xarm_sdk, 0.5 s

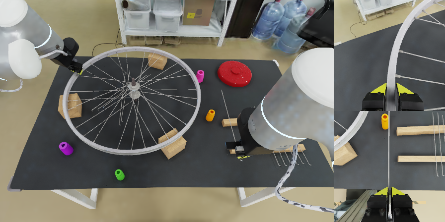R 360 -228 185, 9 -3 -100, 3 -100 3, 4. L 797 388 84, 32 -13 -94, -39 -92 0, 14. Camera 150 15 722, 56 -4 -83, -1 -100 4
right.set_servo_cartesian([360.0, -227.6, 185.4, 178.0, -5.0, 2.2])
right.set_gripper_position(39)
left.set_servo_cartesian([796.9, 387.7, 83.7, 180.0, -20.1, -22.7])
left.set_gripper_position(141)

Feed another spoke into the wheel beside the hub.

right.set_servo_cartesian([346.5, -145.6, 180.0, 177.1, -3.8, 3.6])
right.set_gripper_position(0)
left.set_servo_cartesian([796.8, 387.6, 83.7, 179.9, -20.2, -22.6])
left.set_gripper_position(0)
